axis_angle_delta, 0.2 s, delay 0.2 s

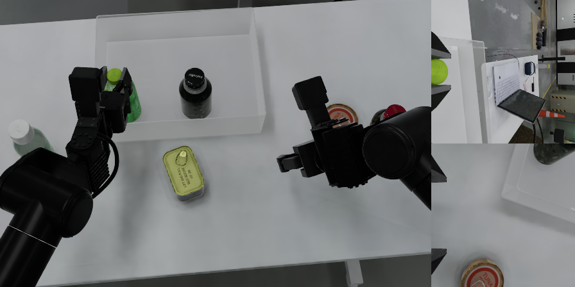R 515 -221 91, 38 11 -92, 29 -96 1, 77. L 665 123 157, 92 -14 -37, -15 -99 0, 31. Camera 156 -32 992, 40 -3 -92, -6 -100 0

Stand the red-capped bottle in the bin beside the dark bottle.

right position: -0.2 -4.8 2.2; rotation: 0.02 -0.82 -0.57 15.2; gripper: 7.3
left position: -0.3 0.0 0.1; rotation: -0.80 0.53 -0.29 0.3; gripper: 4.8
